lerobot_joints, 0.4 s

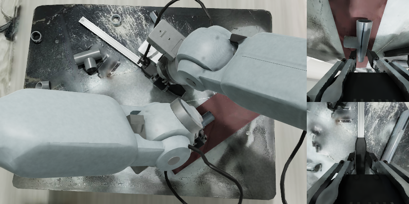R joints 33 74 -102 77 105 -30 2, 546 0 14, 19 28 -94, 80 -60 -1, 28. L joints -30 -78 95 -95 61 -27 29, 420 -89 20, 19 -28 -94, 81 59 -1, 28. Camera 295 -6 846, 21 2 -98, 1 -100 -1
{"right_j1.pos": 33.4, "right_j2.pos": 73.5, "right_j3.pos": -102.0, "right_j4.pos": 77.3, "right_j5.pos": 105.2, "right_j6.pos": -29.9, "right_j7.pos": 1.8, "right_grip.pos": 30, "left_j1.pos": -30.4, "left_j2.pos": -77.9, "left_j3.pos": 95.5, "left_j4.pos": -95.0, "left_j5.pos": 60.8, "left_j6.pos": -27.4, "left_j7.pos": 29.3, "left_grip.pos": 30}

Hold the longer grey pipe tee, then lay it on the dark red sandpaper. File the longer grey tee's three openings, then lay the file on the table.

{"right_j1.pos": 34.1, "right_j2.pos": 73.6, "right_j3.pos": -103.2, "right_j4.pos": 77.3, "right_j5.pos": 105.7, "right_j6.pos": -29.1, "right_j7.pos": 1.7, "right_grip.pos": 0, "left_j1.pos": -30.3, "left_j2.pos": -77.9, "left_j3.pos": 95.5, "left_j4.pos": -95.0, "left_j5.pos": 60.8, "left_j6.pos": -27.4, "left_j7.pos": 29.4, "left_grip.pos": 0}
